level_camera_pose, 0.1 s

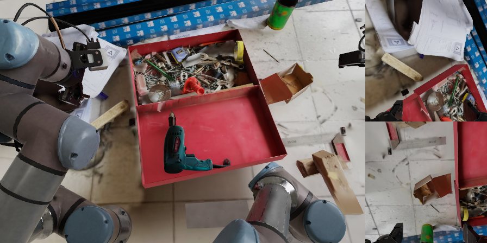R 436 530 378, 1 88 48, -100 0 1, 87. L -259 589 370, 6 93 37, 27 -37 89, 87. Camera 944, -1 92 38, 100 1 0
R609632345501588548400500501087 L435647343506593537527463589087

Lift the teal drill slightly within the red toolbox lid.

L460666338510597523561476576087
